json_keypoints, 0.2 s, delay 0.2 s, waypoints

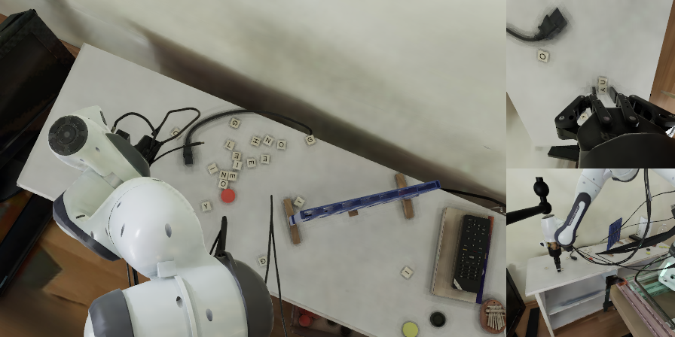R 414 473 15, 0 0 -100, -100 1 0, 37. Camera 381 127 1266, 12 6 -99, 43 -90 0
{"arm": {"points": [413.3, 473.6, 134.6, 442.5, 473.2, 14.7, 385.0, 473.7, 14.5]}}

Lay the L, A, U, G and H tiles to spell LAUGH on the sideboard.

{"arm": {"points": [411.7, 472.4, 142.2, 440.9, 471.7, 22.2, 382.8, 472.5, 22.2]}}
